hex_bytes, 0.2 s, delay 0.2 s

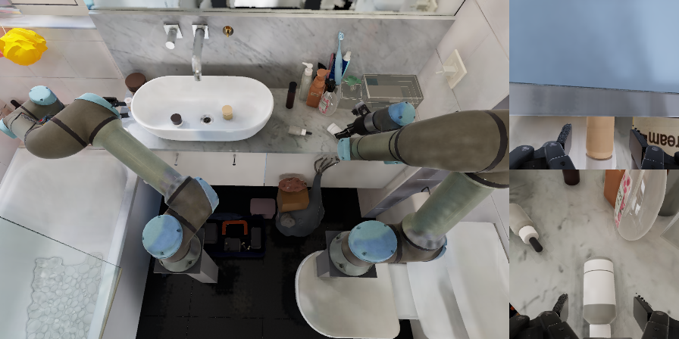R 376 957 670, -31 86 40, 79 0 62, 72. L -575 980 804, 96 17 23, -24 1 97, 64. Camera 988, 0 89 45, 100 0 0

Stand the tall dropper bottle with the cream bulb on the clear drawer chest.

8068028578008008003AF7FE808856800800800507
